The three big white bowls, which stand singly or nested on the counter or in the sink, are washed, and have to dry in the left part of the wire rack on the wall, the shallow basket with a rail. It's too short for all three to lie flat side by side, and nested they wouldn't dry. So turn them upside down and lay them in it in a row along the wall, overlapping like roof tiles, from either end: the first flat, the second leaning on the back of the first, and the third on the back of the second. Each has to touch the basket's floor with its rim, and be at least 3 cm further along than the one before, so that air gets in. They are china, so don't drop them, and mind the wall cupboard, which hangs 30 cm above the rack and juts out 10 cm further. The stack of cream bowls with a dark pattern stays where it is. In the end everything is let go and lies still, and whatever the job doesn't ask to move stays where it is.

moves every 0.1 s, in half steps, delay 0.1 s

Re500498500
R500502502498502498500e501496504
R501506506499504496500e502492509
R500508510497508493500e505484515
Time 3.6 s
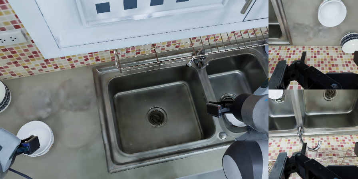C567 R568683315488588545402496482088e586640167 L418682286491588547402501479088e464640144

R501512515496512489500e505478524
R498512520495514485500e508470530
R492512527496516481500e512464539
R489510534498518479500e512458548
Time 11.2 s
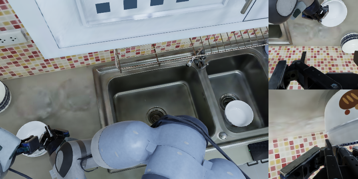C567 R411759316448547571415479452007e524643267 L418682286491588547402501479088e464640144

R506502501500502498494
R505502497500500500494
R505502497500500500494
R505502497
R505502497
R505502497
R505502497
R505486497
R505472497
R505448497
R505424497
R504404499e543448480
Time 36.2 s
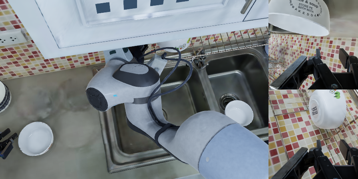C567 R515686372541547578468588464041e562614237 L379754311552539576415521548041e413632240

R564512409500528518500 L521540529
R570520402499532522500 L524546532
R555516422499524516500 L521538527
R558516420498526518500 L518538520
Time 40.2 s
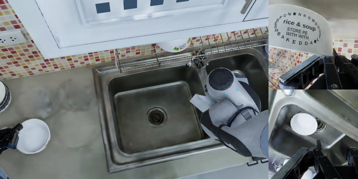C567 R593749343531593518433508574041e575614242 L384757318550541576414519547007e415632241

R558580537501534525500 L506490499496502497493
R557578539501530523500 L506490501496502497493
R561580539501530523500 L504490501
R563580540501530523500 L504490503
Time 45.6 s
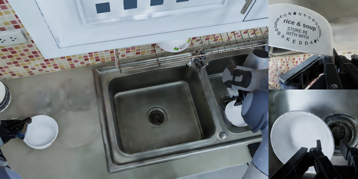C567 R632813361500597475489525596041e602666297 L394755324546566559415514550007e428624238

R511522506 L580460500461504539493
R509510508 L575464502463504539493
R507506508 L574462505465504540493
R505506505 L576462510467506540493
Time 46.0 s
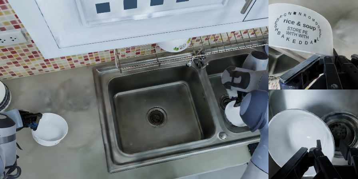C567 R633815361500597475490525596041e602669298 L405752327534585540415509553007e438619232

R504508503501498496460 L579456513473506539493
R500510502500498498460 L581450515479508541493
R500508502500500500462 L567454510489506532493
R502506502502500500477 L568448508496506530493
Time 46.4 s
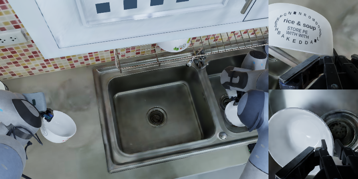C567 R633816362502596474490526596015e601669299 L417748330517596522418502557007e443617228

R502504502502500500493 L570444507502508529493
L578438506504510529493
L565448503508508520493
L571444505510510519493
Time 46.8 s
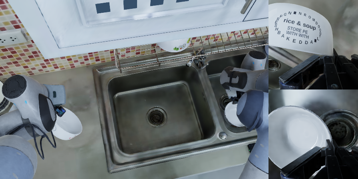C567 R633816362503597474490526596005e601670299 L426742332503599517421492561007e446616225

L569442502514512519493
L579434504515514524493
L571442503515510517493
L575438502519512516493
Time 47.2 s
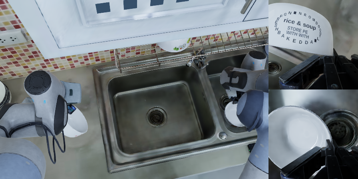C567 R633816362503597474490526596005e601670299 L435736334493598520427481566007e448615220

L576436500521514517493
L582430501523516519493
L570440498520514512493
L574438497522514513493
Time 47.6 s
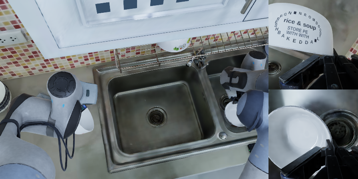C567 R633816362503597474490526596005e601670299 L443730336485596525434472569007e450614216

L574436497523516515493
L582430501527518518493
L570440498522514511493
R498484498 L572438497522516511493
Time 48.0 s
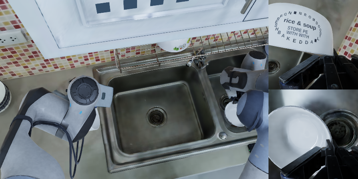C567 R633816362503597474490526596005e601670299 L454722338479591535444459572007e452613210

R499470496 L570436498524516513493
R499454494 L578430500525518518493
R498454491 L566442498522514513493
R494418491513500505496 L580428500525518518493
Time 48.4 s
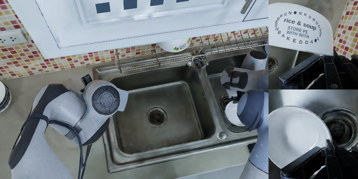C567 R634816363503597476490525596005e601669299 L464715339475586545453449572007e454613207

R491386492529500508496 L591414505528522522493
R488356487538500512496 L610396511533528527493
R486332479544500515496 L624384512537530530493
R484364470530498512496 L590408509528520522493
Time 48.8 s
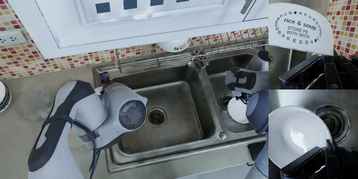C567 R635808366502599488490512599005e603661295 L475708340472579555466438571007e456613203

R480364467525498509496 L588408508528520522493
R477366473523498509496 L591406513528522524493
R475358484523498509496 L609396517533528527493
R478346487523498507496 L625388516535530530493
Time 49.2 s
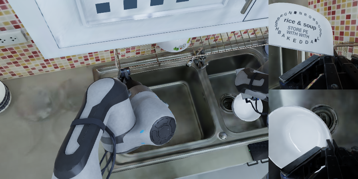C567 R635787365497600507490493599005e605643281 L491695343469565570487424564007e459613200

R485338485521498506496 L634388516535532530493
R485336483522500505496 L636390516535532530493
R486380481513498505496 L624404524531528527493
R484424478507498504496 L610422531528524524493
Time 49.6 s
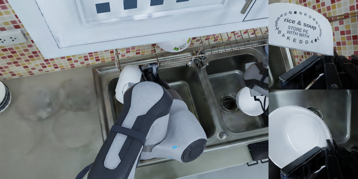C567 R635766366494598519490480598005e603632269 L509679344471546584510414550007e462614200

R484464480 L598438537525522519493
R482486486 L586458557523518517493
R485492493 L581470572525514516493
R486488497 L575478581525512516493
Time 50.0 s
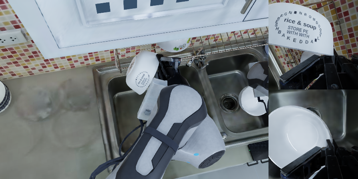C567 R635761363494598521490478597005e601628264 L520669349474529592527411536007e463614205

R490486498 L569494592522510513493
R495486497 L563504599520510510493
R497488495 L556510604521508508493
R501490496 L549510580516506503493
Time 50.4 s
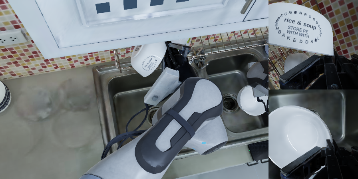C567 R633760363493597521489478597005e601627264 L526667362475514596537410523007e463616221

R500494498 L547518575510506502493
L547520575508506502493
L545520577510506502493
R498504500 L541518566508506502493
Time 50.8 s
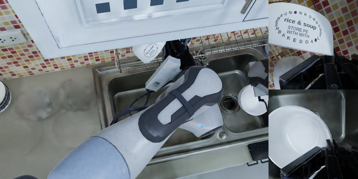C567 R633759363493597521489478597005e600627263 L528669374475507596540410517007e463621235

R500504500 L539524559504506499493
L536524551502506498493
L534518542502506498493
L533514536502506500493
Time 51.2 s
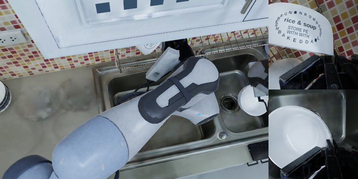C567 R633759363492598521489479597005e600627263 L528673384475505597540410515007e463626245

L535512528502506500493
L536510522502506500493
L537508518502506500493
L536508516502506502493
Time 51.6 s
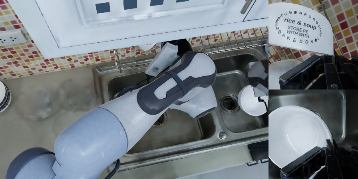C567 R633759363492598521489479597005e600627263 L528675389474505597540409515007e464629249

L534506515502506502493
L534506515502506502493
L535506509502506502493
L536504505500506502493
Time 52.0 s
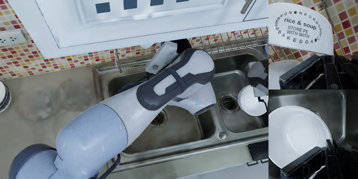C567 R633759363492598521489479597004e600627263 L528676391474505597539409515007e464631252

L535502499500506502493
L535498497501508504493
L534498495501508504493
L534498495501508504493
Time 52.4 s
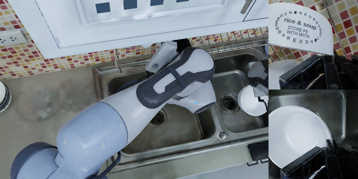C567 R633759363492598521489479597004e600627263 L528677392474505597539409515007e464631253

L530500494500506502493
L521500498
L512502501
L501502504
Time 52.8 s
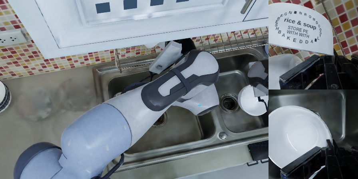C567 R633759363493597521489478597004e600627263 L532676391476504597540409513007e466631252

L497504504
L497502504
hold
hold
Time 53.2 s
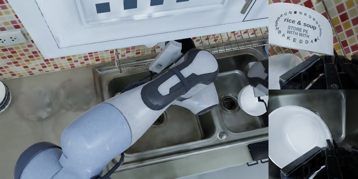C567 R633759363493597521489478597004e600627263 L532677392477504597540410513007e466632253

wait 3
L500506510506506499493
L502514521513510497493
L498526528518512494493
L495540532518512492493
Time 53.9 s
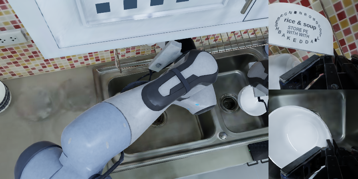C567 R633759363493597521489478597004e600627263 L533676393480500598542409509007e465632254

L494542521512508492493
L496536511508504493493
L497522504503502495493
L498508498503500495493
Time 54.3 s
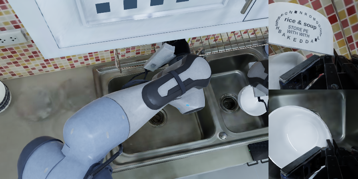C567 R633759363493597521489478597004e600627263 L533683397485496599541409502007e465636257

L496508497503498495493
L496508497503498495493
L496508497503498495493
L496508497503498495493
L504504489499498494514
L512502480495500493514
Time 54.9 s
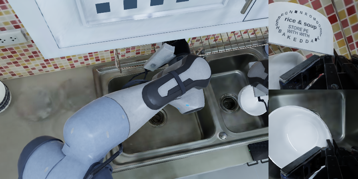C567 R633759363493597521489478597004e600627263 L533683397485495599540408502007e465636258

L521506468491500494523
L523508458485498495513
L522514452482498496509
L517516446480498498500
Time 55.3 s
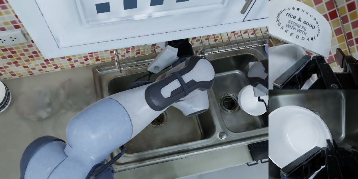C567 R633759363493597521489478597004e600627263 L536684395485498599537407504030e466636257

L511514447482500500500
L505514448484500501500
L501500427487500503500
L501488406491500504500
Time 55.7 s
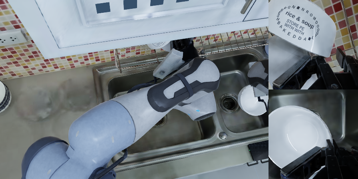C567 R633759363493597521489478597004e600627263 L540687390485505599535407510030e467634256

L503482390491500504500
L509482369491500504510
L502472372495500505510
L489468387499498506509
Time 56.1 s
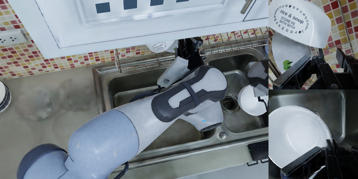C567 R633759363493597521490478597004e600627263 L544685380486508599535407513035e467630250

L478474418499496504500
L476480432499494504500
L475486442500494502500
L479490444
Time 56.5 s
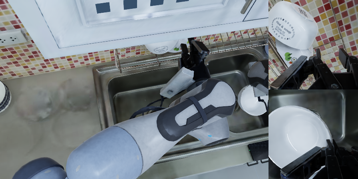C567 R633759363493597521490478597004e600627263 L545681370487508599537408512040e467625242

L481490445
L482490449
L482488451
L479488455
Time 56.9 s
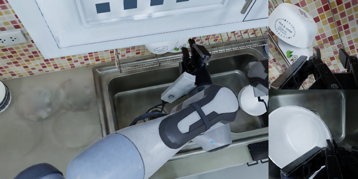C567 R633759363493597521490478597004e600627263 L545680366486508599537408513040e467623239

L479488455
L479488455
L480490461
L479494465
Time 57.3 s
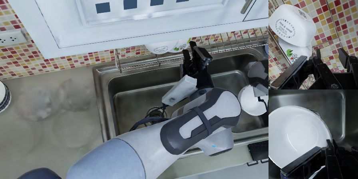C567 R633759363493597521490478597004e600627263 L546679363486508599537408513040e467622236

L478496471
L477498475
L479498475
L479496475
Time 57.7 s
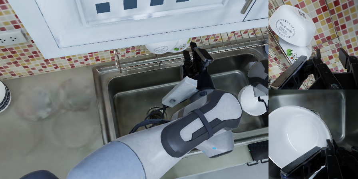C567 R633759363493597521490478597004e600627263 L546679362486508599537408513040e467621235

L482494478
L487494483
L492496490
L496500497
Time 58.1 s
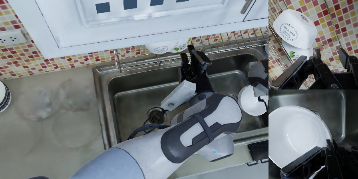C567 R633759363492597521490478597004e600627263 L543678359484508598537408513040e467620232

hold
L501504506
L503504507
L503504507
R477488493499500496496 L493502486498504498500
R454476486498500491496 L483498466499508496500
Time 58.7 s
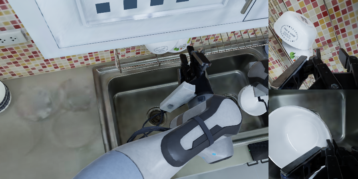C567 R633759363492597521489478597004e600627263 L543678358484508598537408513040e467619230

R431462477499500487496 L473496445501510496500
R418448464497502483496 L466488427503512496500
R414438451498504481496 L460480418503514496500
R437446450499504484496 L468480430503512496500
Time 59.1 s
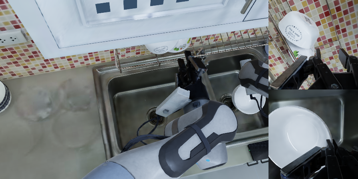C567 R624757364495598519487480597004e596625262 L540679353488508599534407512040e466617224

R440446446499504484496 L463480431503510496500
R440450446500504482496 L461482431503510496500
R431450447500504482496 L462486429503512496500
R440458453501502486496 L467486442502510498500
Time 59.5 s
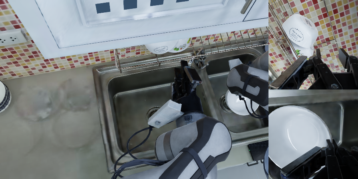C567 R614750361502598518487482597004e587620256 L536677343493508599533406509040e464615210

R437454452501502488496 L466484440504510499500
R435452450500502490496 L467484436505512497500
R427448448500502490496 L466488427503514495500
R440456453500502490496 L474486439505514497500
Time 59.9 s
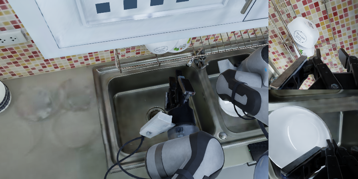C567 R604745357505598518486483597004e580617250 L532678336497507600531405508040e464614198

R435456451501504496496 L485482456504510499500
R433456451502504500496 L496482472504508501500
R423454449503504507496 L505486487502508500500
R436462456503504507496 L508490493502508500500
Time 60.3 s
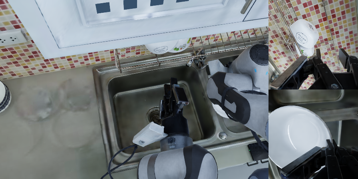C567 R594739354506598518486483597004e574615243 L528677330499506600530405506040e462615189

R430460455505502517496 L509492496500508500500
R426460456506502528496 L507492495
R435464458506500528496 L505492495
R439464461508500532496 L503492495
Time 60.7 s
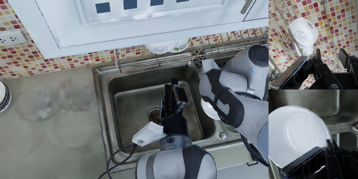C567 R582734351495598519489480597004e570614237 L529676330501506600530405505040e462615188

R441466461510500539496 L503494496
R436466462511500547496
R436466464512502550496
R436466466512502552496
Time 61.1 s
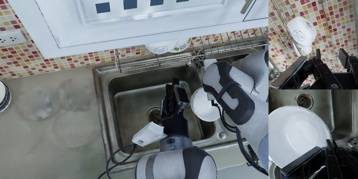C567 R572730348474594522494476597004e569613232 L529675329502505600530405504040e461615187

R435466468512502552496
R433468468512502552496
R435468468512502552496
R435468470512504552496
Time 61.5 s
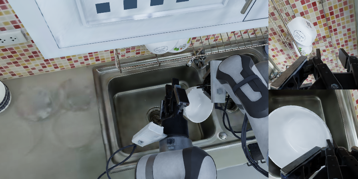C567 R562725346449582526501471596004e571613229 L529675329502506600530405505040e461615187

R436468472512504552496
R436468476512504552496
R437468479512504552496
R438472483512506552496
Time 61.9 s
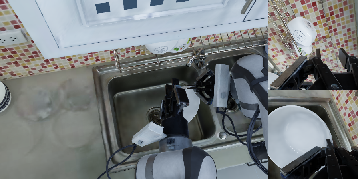C567 R551720344429564529510468594004e573613229 L529675329502506600530405505040e461615187

R439476487509506553496
R440482492509506553496
R442488496507504553496
R445490501507506553496
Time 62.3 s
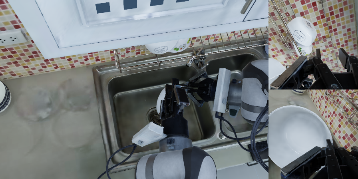C567 R541714342414540532519467593004e574613231 L529675329502506600530405505040e461615187

R444492505507506553496
R446492505507506553496
R446492505507506555496
R448494503506506550496 L490516478502504498500
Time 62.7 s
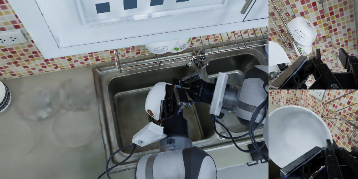C567 R531710343406514532527470591004e576614240 L529675329502506600530405505040e461615187

R452496504504506548496 L481530453503508496500
R464500505502506537496 L477536444503508496500
R464498507502508537496 L477546434503510496500
R465494509503508535496 L479546434505510497500
